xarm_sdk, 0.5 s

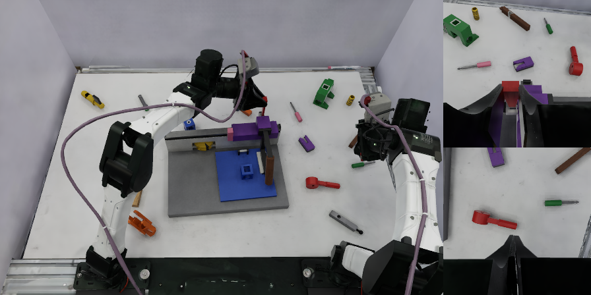R 280 -353 203, 63 14 -76, 20 -98 -1, 0. L 442 -111 212, 6 -98 -19, -100 -7 5, 17. Camera -168 9 954, 52 0 -86, -1 -100 0
right.set_servo_cartesian([279.8, -353.1, 202.9, -178.9, -40.3, 10.8])
right.set_gripper_position(0)
left.set_servo_cartesian([442.0, -110.9, 211.7, 165.2, -78.5, -71.4])
left.set_gripper_position(166)

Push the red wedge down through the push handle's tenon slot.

right.set_servo_cartesian([279.7, -353.1, 202.9, -178.9, -40.2, 10.8])
left.set_servo_cartesian([440.8, -109.8, 210.7, 161.8, -78.3, -67.5])
left.set_gripper_position(0)
